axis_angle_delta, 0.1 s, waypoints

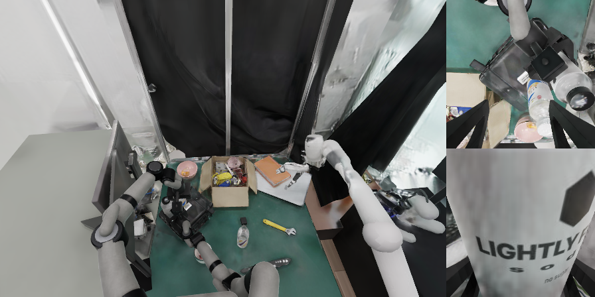R 534 210 190, 72 69 -11, 69 -72 1, 66. L 481 109 385, 0 1 -100, 2 100 1, 57. Camera -60 -65 1280, 69 -4 -72, -8 -100 -2

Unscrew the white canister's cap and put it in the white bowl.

right position: -1.2 -2.4 2.0; rotation: 0.72 -0.29 0.63 0.9; gripper: 5.4
left position: 0.0 0.1 0.0; gripper: 5.9
